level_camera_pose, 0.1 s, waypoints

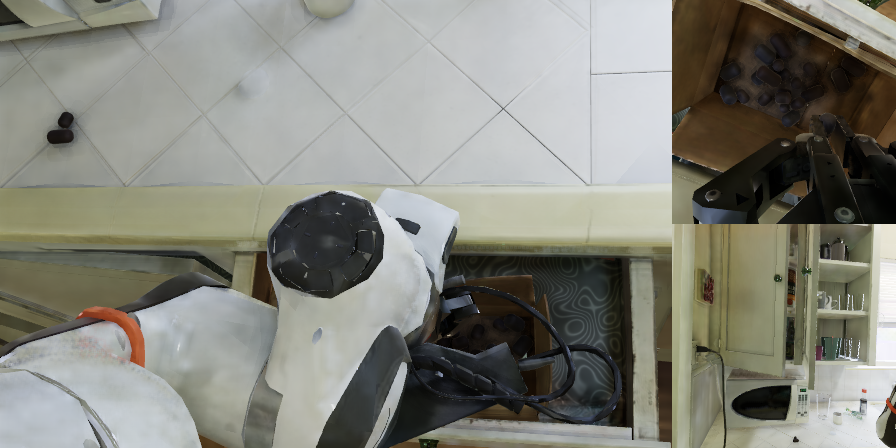R -126 780 139, 0 100 0, -94 0 -34, 13. Camera 711, -25 92 31, 97 26 0
R469695285500600500406500466013

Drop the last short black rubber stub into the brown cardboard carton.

R469696285500600499406500466000
